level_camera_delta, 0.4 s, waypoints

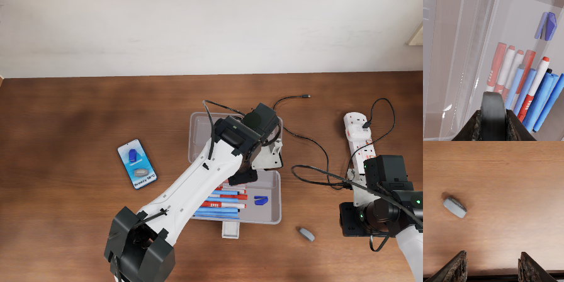R 309 713 146, 4 99 12, 100 -4 -1, 38. L 56 722 283, 6 98 17, 18 16 -97, 15. Camera 878, -2 89 45, 100 2 0

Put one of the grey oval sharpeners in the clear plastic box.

R495487504504502504501 L554554432503526512485
